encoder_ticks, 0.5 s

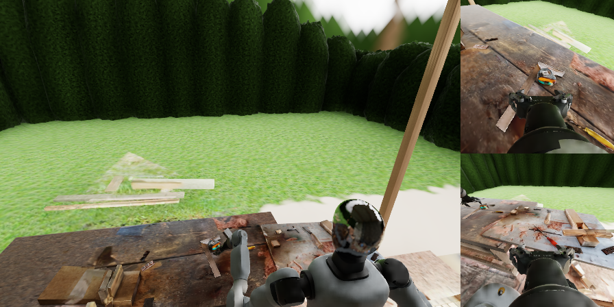R joints -122 72 70 135 21 -32 -37, 295 -331 127, 77 24 -59, 28 -96 -3, 102. L joints 46 -62 -21 -87 -81 39 -73, 621 438 65, 51 40 -76, 66 -75 5, 102. Camera -537 530 1299, 91 -14 -39, -15 -99 0
663,2868,2846,3581,2287,1683,1624,102,2567,1348,1806,1063,1122,2486,1216,102

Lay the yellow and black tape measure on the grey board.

663,2868,2846,3581,2287,1683,1624,102,2407,1336,1889,1232,1026,2446,1135,102
